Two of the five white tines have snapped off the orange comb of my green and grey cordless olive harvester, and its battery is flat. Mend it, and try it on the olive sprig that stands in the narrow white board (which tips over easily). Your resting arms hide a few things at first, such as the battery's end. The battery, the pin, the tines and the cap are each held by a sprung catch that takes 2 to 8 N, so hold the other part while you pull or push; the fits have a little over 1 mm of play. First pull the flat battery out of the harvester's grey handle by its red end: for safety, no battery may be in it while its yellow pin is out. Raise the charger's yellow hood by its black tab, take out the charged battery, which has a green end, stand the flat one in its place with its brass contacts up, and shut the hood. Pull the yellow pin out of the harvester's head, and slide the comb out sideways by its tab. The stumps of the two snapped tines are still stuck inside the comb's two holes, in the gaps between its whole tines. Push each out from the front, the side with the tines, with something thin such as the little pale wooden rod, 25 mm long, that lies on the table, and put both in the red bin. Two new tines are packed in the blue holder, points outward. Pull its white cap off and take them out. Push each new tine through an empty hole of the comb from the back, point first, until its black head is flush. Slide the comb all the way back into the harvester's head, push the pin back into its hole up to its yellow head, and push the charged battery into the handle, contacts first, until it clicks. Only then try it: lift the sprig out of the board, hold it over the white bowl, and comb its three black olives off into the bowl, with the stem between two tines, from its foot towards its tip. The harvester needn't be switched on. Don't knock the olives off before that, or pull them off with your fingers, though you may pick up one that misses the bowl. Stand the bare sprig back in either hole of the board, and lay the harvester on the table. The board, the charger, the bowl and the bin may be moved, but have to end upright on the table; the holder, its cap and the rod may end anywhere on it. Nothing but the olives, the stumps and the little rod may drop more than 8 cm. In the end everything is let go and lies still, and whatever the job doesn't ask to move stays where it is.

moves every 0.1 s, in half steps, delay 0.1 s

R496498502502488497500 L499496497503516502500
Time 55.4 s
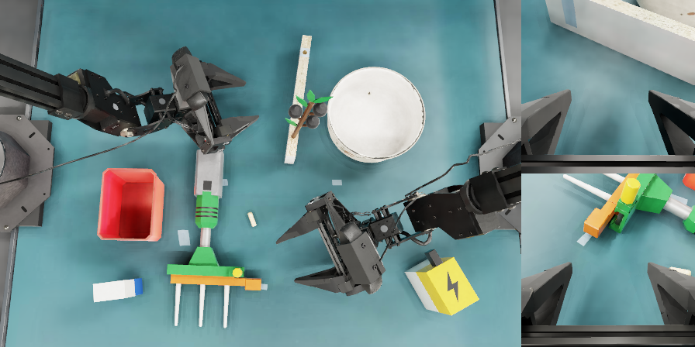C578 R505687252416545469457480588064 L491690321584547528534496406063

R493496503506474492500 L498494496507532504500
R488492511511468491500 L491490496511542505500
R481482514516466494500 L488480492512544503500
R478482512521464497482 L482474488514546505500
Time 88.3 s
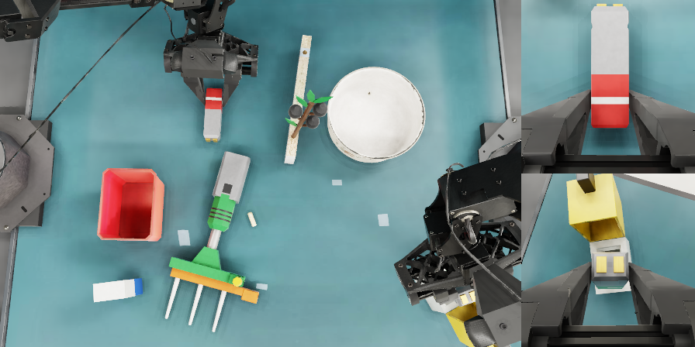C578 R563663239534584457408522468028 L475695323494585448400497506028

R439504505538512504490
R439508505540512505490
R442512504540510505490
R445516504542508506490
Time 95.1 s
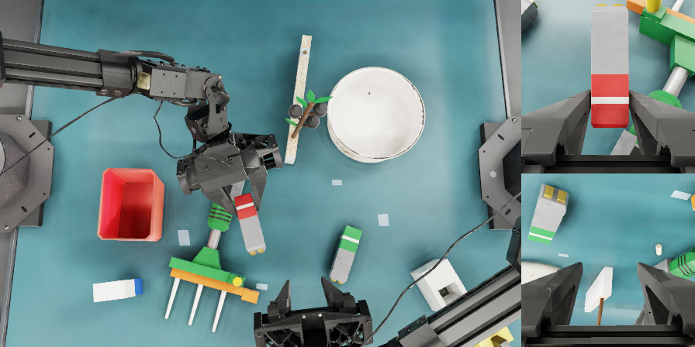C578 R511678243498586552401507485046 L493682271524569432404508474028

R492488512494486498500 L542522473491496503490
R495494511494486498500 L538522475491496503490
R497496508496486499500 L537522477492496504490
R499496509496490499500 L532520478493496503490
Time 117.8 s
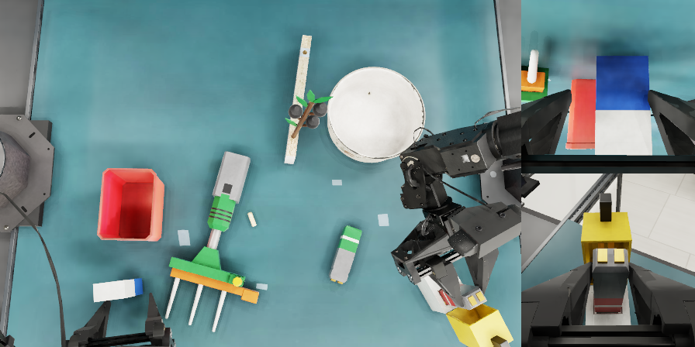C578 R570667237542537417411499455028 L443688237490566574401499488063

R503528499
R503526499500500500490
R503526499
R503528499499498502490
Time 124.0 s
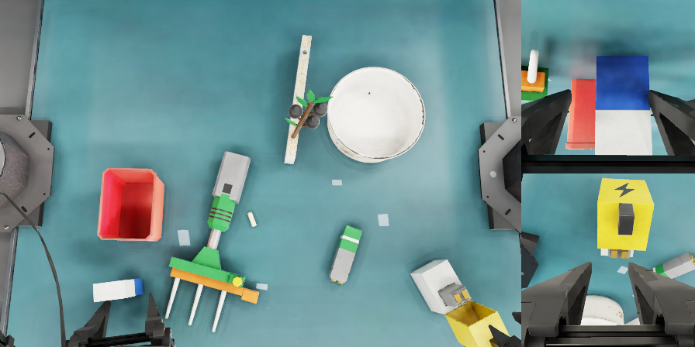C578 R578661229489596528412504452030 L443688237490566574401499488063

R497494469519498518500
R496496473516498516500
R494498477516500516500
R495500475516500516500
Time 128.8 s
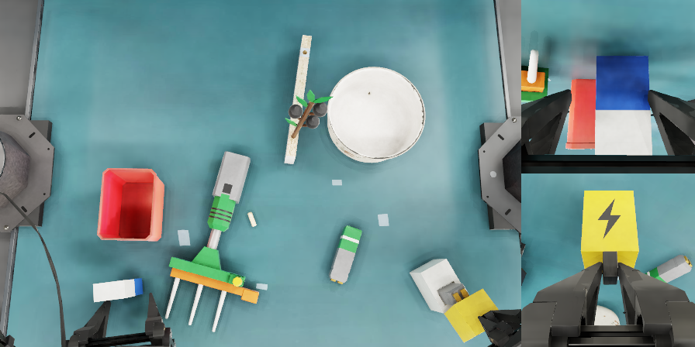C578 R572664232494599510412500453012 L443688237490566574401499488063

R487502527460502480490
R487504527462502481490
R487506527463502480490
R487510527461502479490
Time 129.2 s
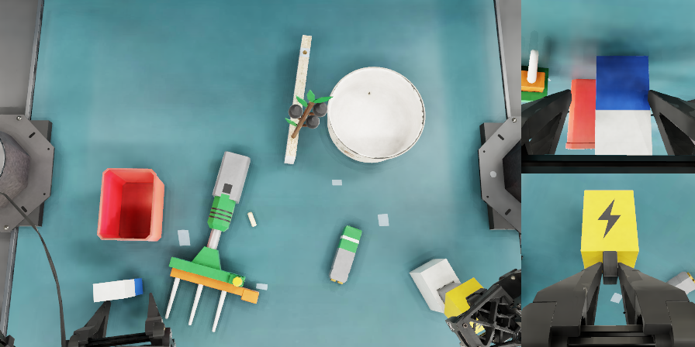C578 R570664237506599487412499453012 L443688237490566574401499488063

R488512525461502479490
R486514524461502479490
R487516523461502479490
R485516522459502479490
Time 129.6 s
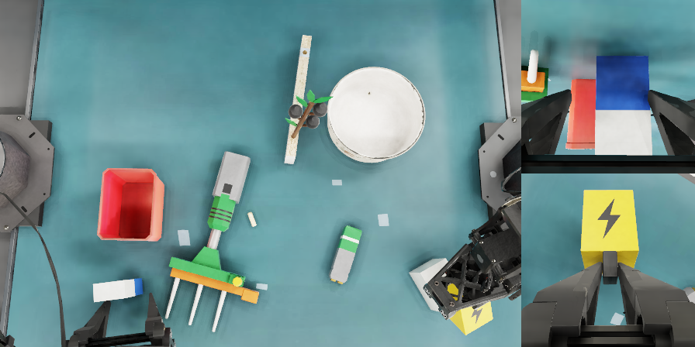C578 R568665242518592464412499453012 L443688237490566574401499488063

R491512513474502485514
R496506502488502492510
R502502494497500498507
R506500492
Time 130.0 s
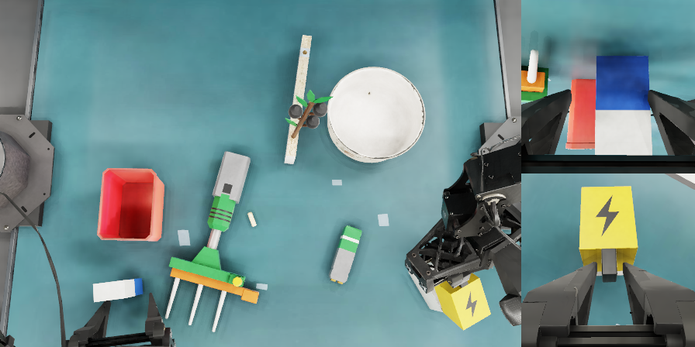C578 R566667245522586455411499455021 L443688237490566574401499488063

R504500491
R504500491
R508476481
R513450473
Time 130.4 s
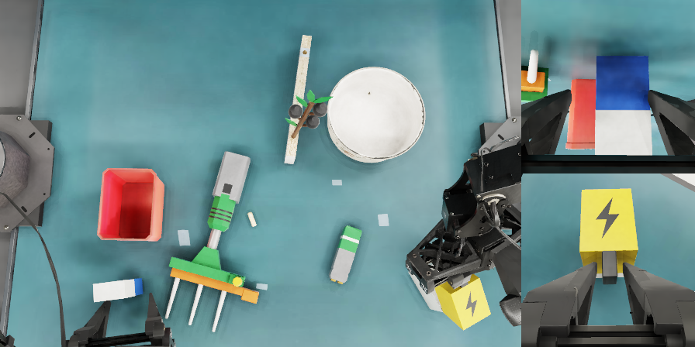C578 R567666244523586454411500455021 L443688237490566574401499488063

R511460469499498502485
R506482473498498503485
R502500479499500502493
R502508479
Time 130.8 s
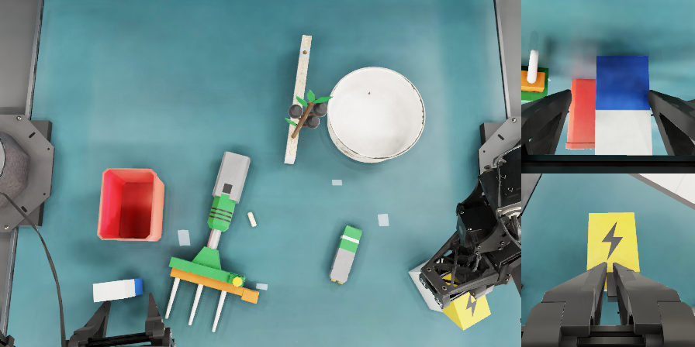C578 R569663240524586454411499454003 L443688237490566574401499488063

R495518497
R491526513
R492520516
R488518518
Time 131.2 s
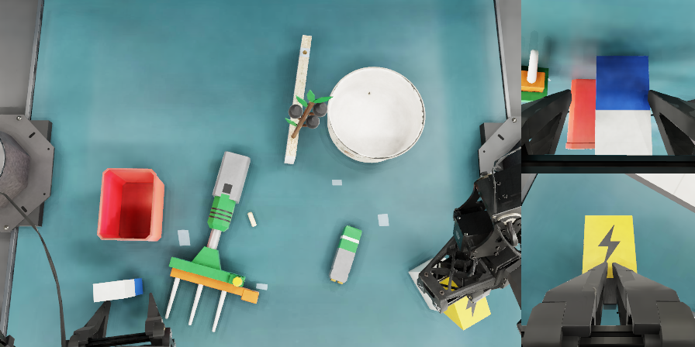C578 R568666240524586454412499453003 L443688237490566574401499488063

R490520518
R490520518
R491516513
R493514510
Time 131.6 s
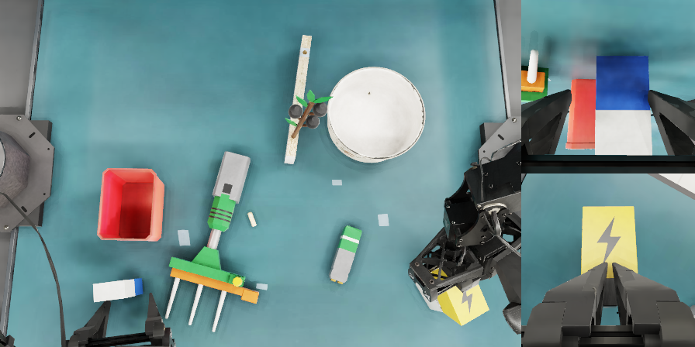C578 R567668242523586454412499453003 L443688237490566574401499488063

R493514510
R494514513
R494514513
R494514513
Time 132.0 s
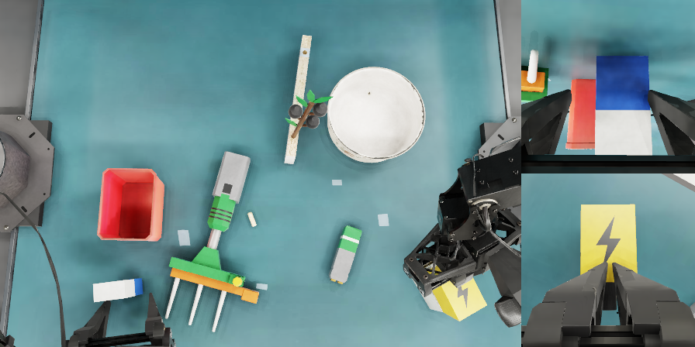C578 R566671244523586454412499453003 L443688237490566574401499488063

R496510509
R497506505
R499504502
hold
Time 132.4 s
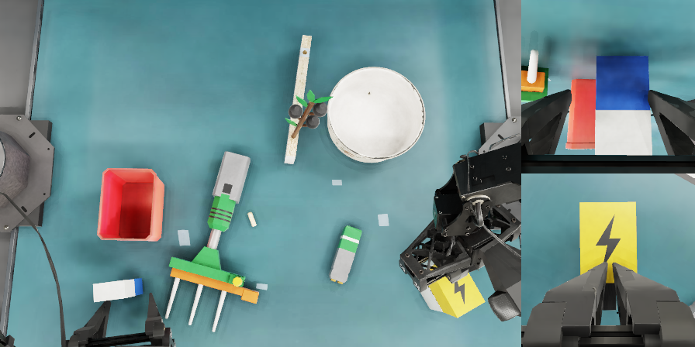C578 R566672245523586454411499454003 L443688237490566574401499488063

hold
R499508502
R501512503
R499510502
R499504502
hold
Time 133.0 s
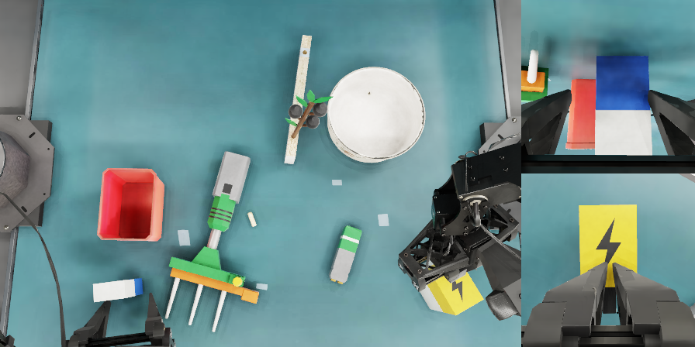C578 R566673245523586454411499454003 L443688237490566574401499488063

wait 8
R500492500 L497498501502500497500
R500484500 L496498499503498495500
R500478500 L494496498503498495500
R499474502 L491496499503498495500
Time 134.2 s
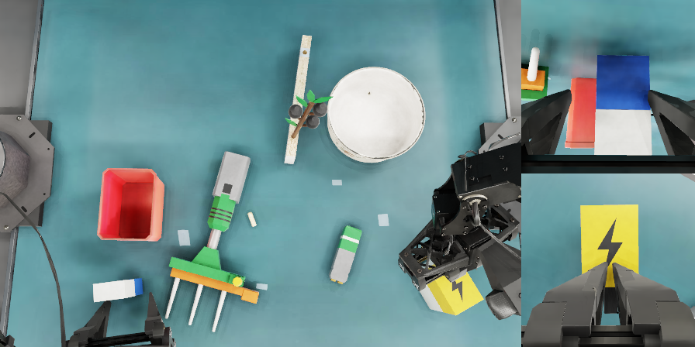C578 R567673245525585454411501454003 L443688238490566575401501486063

R494470498 L491496496
R491472496 L492496497502500497500
R488478497 L490494500503502502500
R489482495 L485494504504504508500
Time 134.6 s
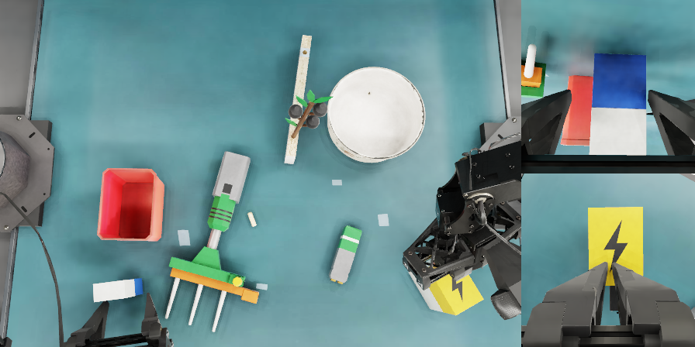C578 R567670245525585455412501453003 L442688237490565576401502485063

R491484496 L488496504503504507500
R491486496 L492496502
R489484495 L496498499
R489484495 L497496498
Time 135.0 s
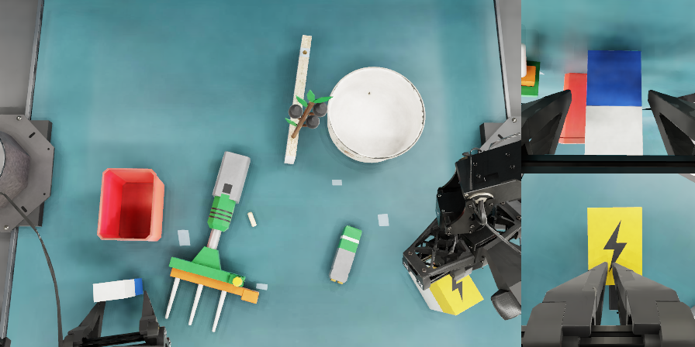C578 R566670245525585454411501454003 L441687238489563577401500486063

R493488496 L495496497
R497494498 L495496497
R498496499 L497498498
L497496501
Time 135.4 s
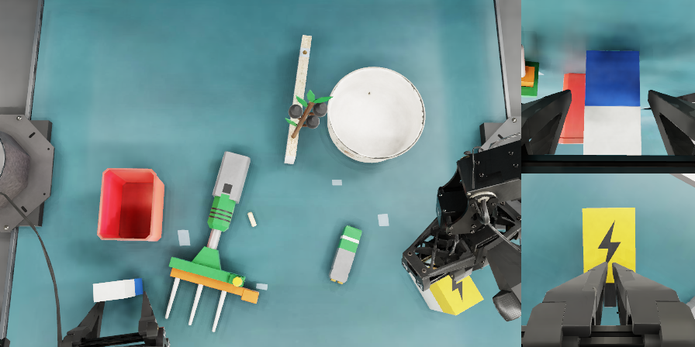C578 R566669245523586454411499454003 L441687238490563577401499487063

hold
hold
hold
L501496498
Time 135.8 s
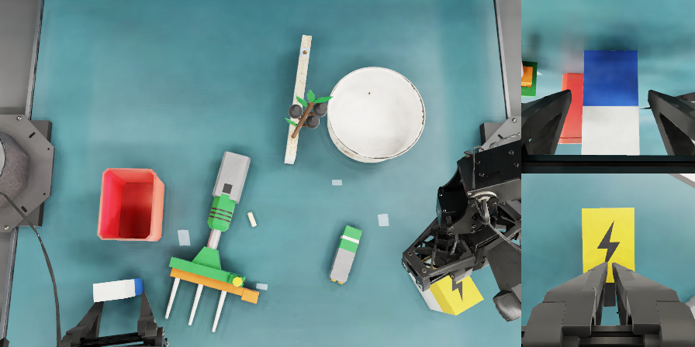C578 R566668245523586454411499454003 L440687238490563577401499487063

hold
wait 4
R473494511503508492500 L498514513
R445490524506518485500 L495526528
R450492524505516486500 L497524527
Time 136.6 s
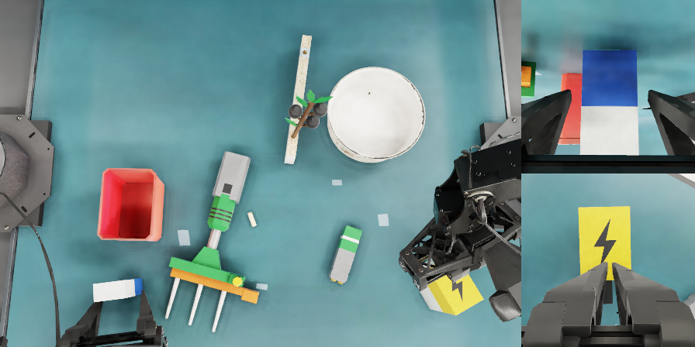C578 R562667246525585454409503458003 L439689240490563577401499488063

R444494525504516491500 L500514517
R436492527503516495500 L507510512
R427492530503518495500 L507508512
R422494534504518498540 L505506511
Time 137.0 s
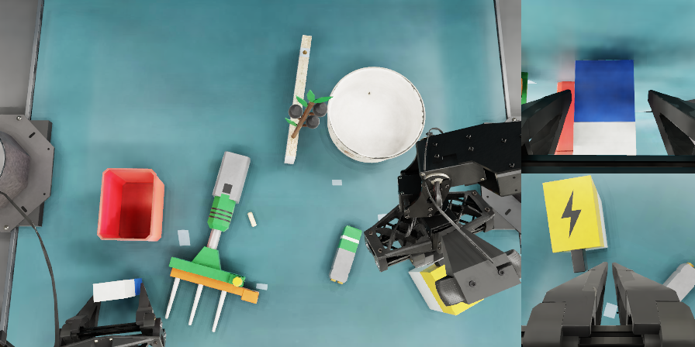C578 R551666251524585453406508468003 L439691242490563577401498489063

R423494532503516499540 L505506511
R423494532503514502540 L504506508
R423496532503516502529 L507504504498498499491
R420496533505518503516 L507502504498496499491
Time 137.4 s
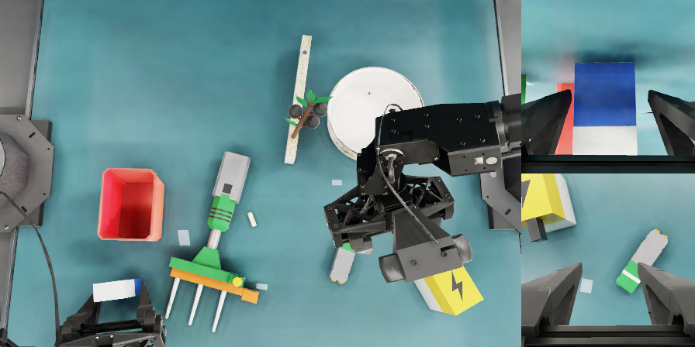C578 R535665257518586452403509479059 L439692242490563577401498489057

R423496532505518503506 L506502506501496498494
R422496534504518505500 L505502503501498498478
R420496536503520507500 L504502505501498498479
R422498534503520507500 L504502505500498500488
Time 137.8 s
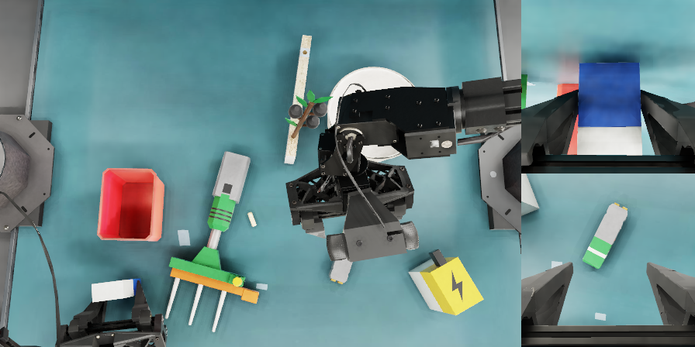C578 R523665261512587452401508489062 L439692243490563577401498489046

R422500534503522507500 L503486502500498500488
R420500533506522506500 L502468501500498500488
R419500530506522506500 L500454500
R421506524503528502500 L521444505493506496490
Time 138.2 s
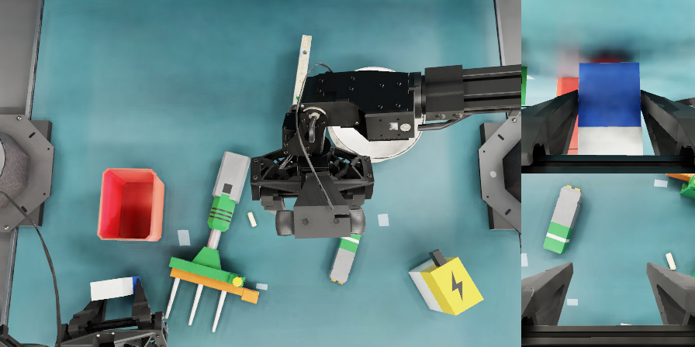C578 R509665267504588453400506503062 L439688244489563577401499487046

R424514519503532499500 L543440512488514492490
R444510511503524499500 L543452512488514492490
R469500506502512501500 L551466518490510493490
R488492504 L560476521491508496490
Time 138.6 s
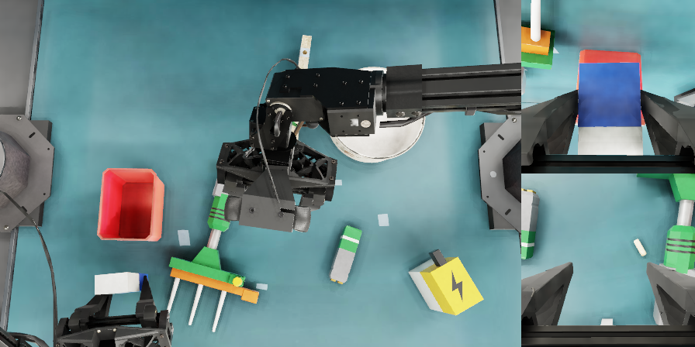C578 R500668269499589454402508518062 L446680245497568573400502494046

R493492503 L571476524489508495490
R496492502 L580480525489504495490
R498492503 L583486524489502495490
R498492503 L581492523489502495490
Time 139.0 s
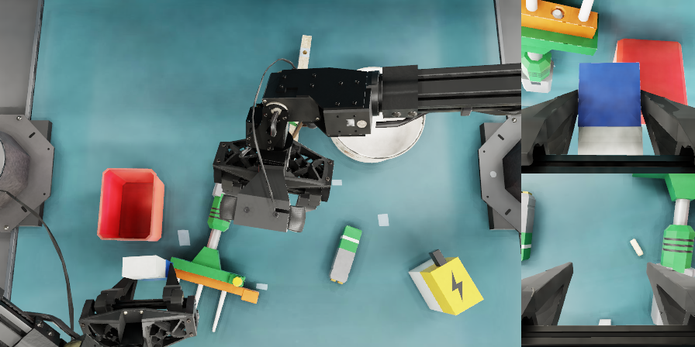C578 R499668269499589454402508518062 L458677251499572570400503496046

R498492503 L583498524490502493490
R499492502 L583504524492502494490
R500494500 L578510524492502497490
R498494499 L580514525495504497490
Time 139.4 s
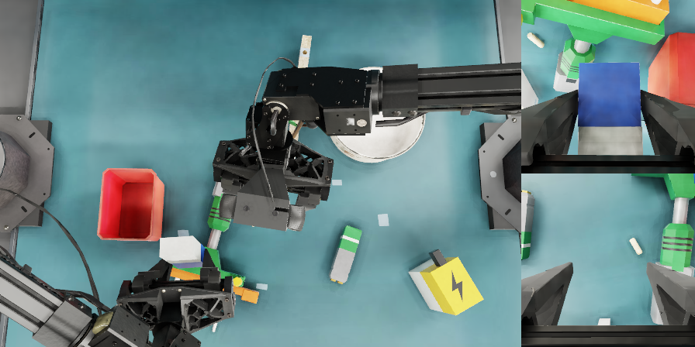C578 R499668269498589454402508518062 L471676257501576565400506495046

R500494500 L581516526495506497490
R498496499 L580516525498508496490
L580520525499512497490
L574524523501514498490
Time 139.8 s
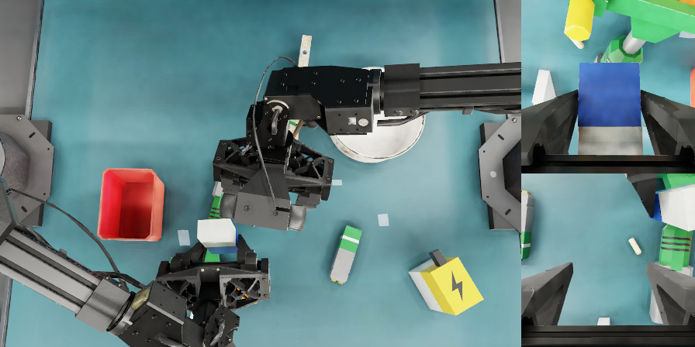C578 R499667269498589455402507518062 L484678262505577564400507499046

L567522519501514498490
L556518514502512497490
L547518510504514498490
L538518509504514501490
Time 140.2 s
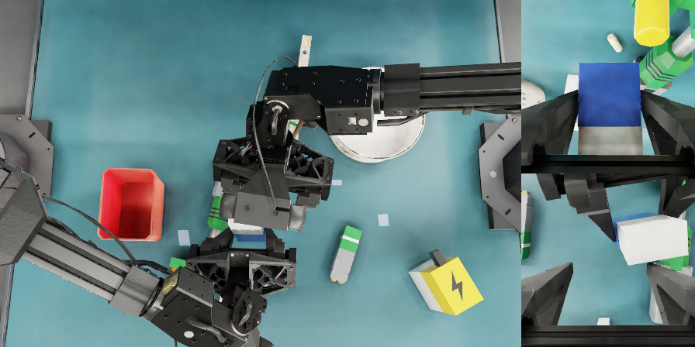C578 R499667269498589455402507518062 L493681266510576564400508506046

L530518506503514502490
L527516503503512502490
L524514507504510501490
L524512507504510501490
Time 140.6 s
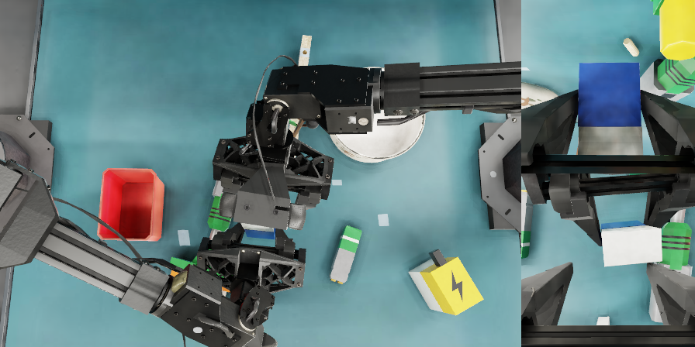C578 R499667270498589455402507519062 L496683267513575565401506513046

L525512510503510499490
L525512510503508499490
L520510509503506499490
R502500497 L513508509
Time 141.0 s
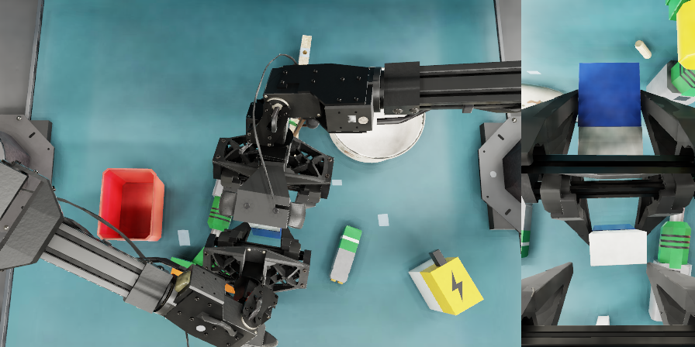C578 R499667270497589455402507519062 L499685269516574565402506517046

L510508500
L506506494
L508506496
L506504494
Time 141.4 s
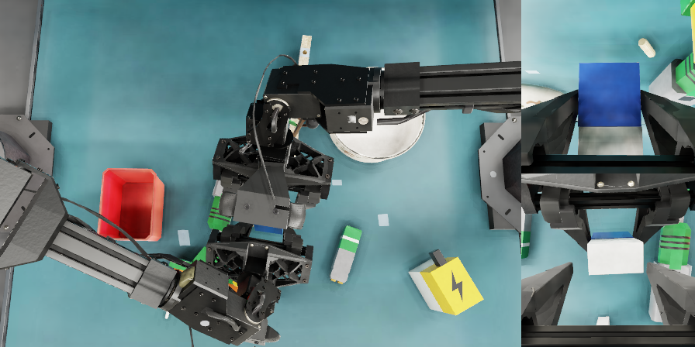C578 R499667270498589454402507519062 L499685269516574566402506517046

L503502495
L502500497
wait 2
R498520492504496498500
R498538484507492493500
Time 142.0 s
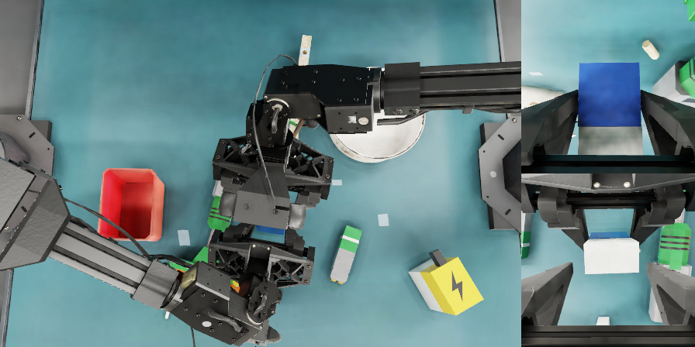C578 R499667270498589455402507518062 L500685269516574566402506518046

R500540483507494493500
R500538490504496493500
R498526496
R499522502
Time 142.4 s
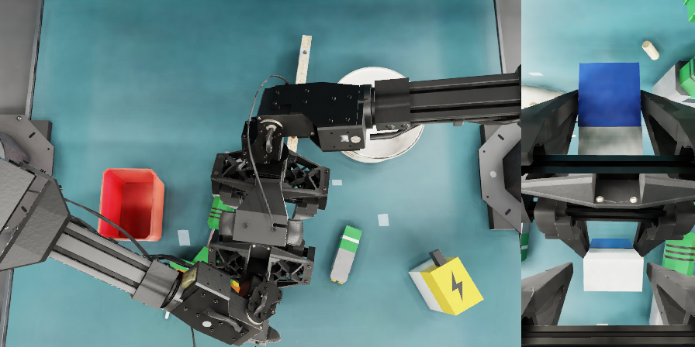C578 R499672267501590457401508515062 L500685269516574566402506518046

R499518502499502497490
R500516500499500497490
R502516501499500497494
R503516499
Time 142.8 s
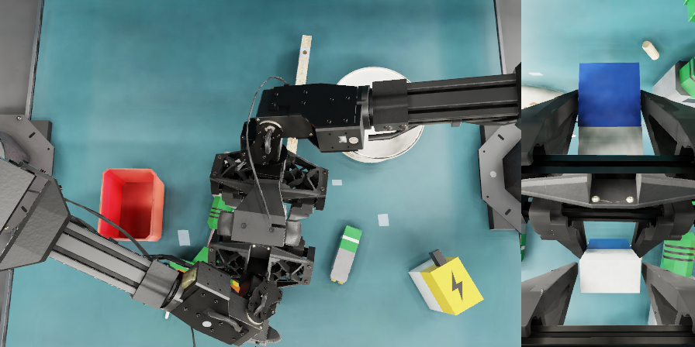C578 R498672267500590457402508516053 L500685269516574566402506518046

R503516499
R502512501
R503508499499500497480
R502502501501500498480
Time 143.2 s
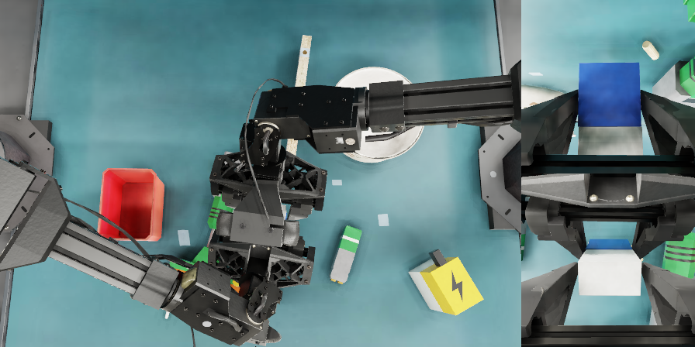C578 R498673267501590457402509516046 L500686269516574566402506518046

R502502501501500498488
R501502503500500500488
R500502500500500500488
R501500503
hold
R501492503
R499486504
R498474503
R496466507
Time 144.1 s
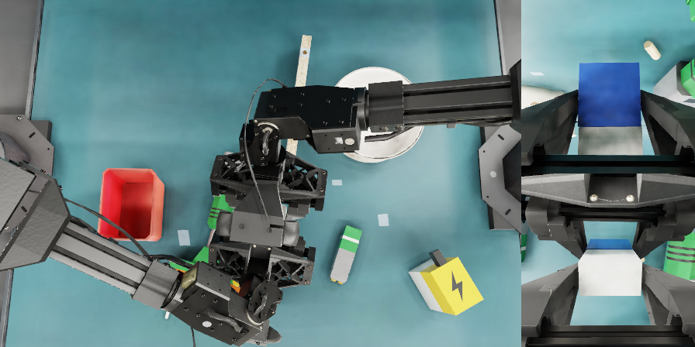C578 R499673267502590457402510516045 L500685269517573566402507518046

R494452508 L496504499
R490442508 L495504497
R490442508 L496504499
R492454509
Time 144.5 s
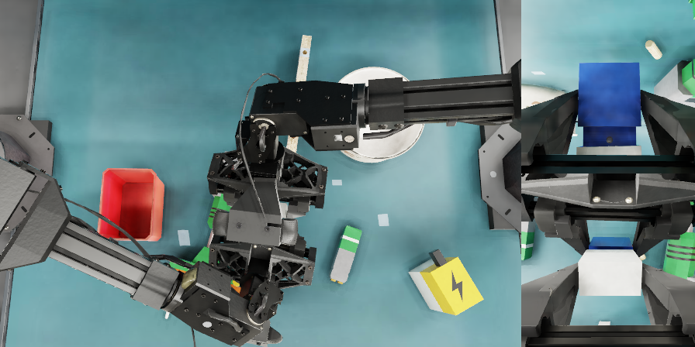C578 R499668267505590457402512514045 L500685269517574565402507518046

R492456509501502506490
R492458512501504506490
R493458510501504506490
R492458512500502507490
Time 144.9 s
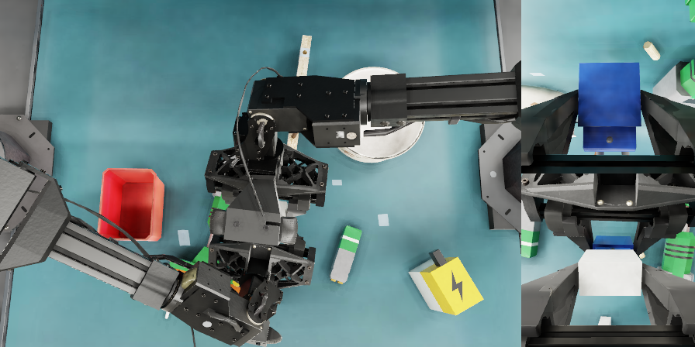C578 R499665267505590457402512514045 L500686269516574565402506518046

R492458512501502506490
R492458509500502507490
R492462509500504507490
R493470510501504506490
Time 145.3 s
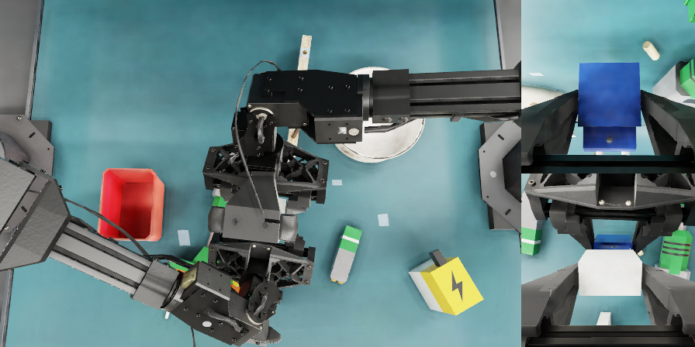C578 R498662267505590458402511514045 L500685269517574566402506518046

R494472508501504506490
R494476508501502506490
R494476508501502506490
R494474508500502507490
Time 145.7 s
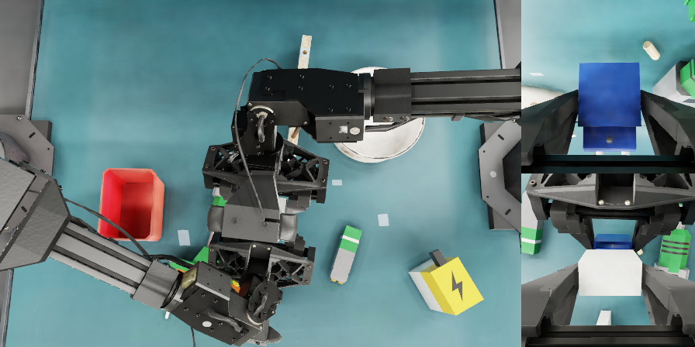C578 R498661268504591458402511514045 L500685269517574566402506518046

R496482507
R497490505
R499496502
hold
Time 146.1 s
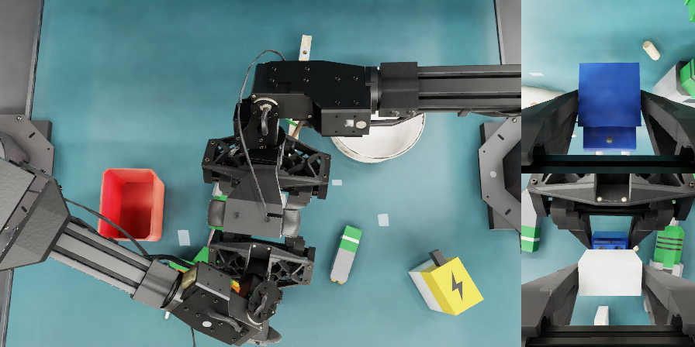C578 R498659269502591458402509515045 L500685269517574566402506518046

hold
hold
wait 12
R506502506502512501490
R509504511502524504490
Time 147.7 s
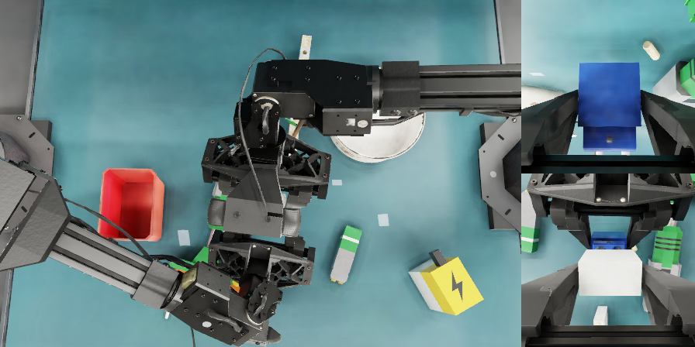C578 R498658269500591458402508517045 L500685269517574566402506518046

R518512512504532505490
R528520512505532503490
R529526503505528503490 L477488484497492493490
R528532497505524503490 L455476470495486487490
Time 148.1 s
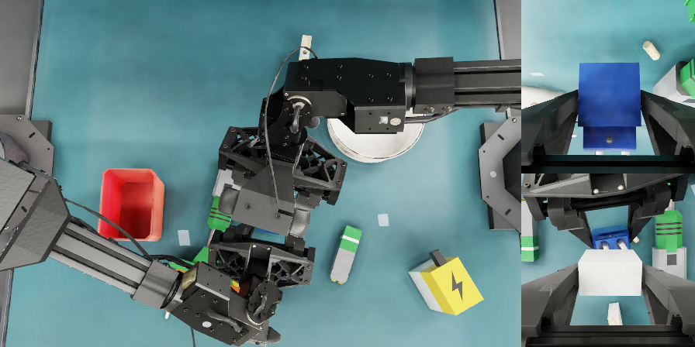C578 R501660271489591461407504536045 L499686269516574566402507516046

R526536491506522502490 L446462459492484483490
R524544482505518503490 L439452454492484480490
R523552472504516505490 L435454461491480477490
R521554473504516505490 L434456465491480477490
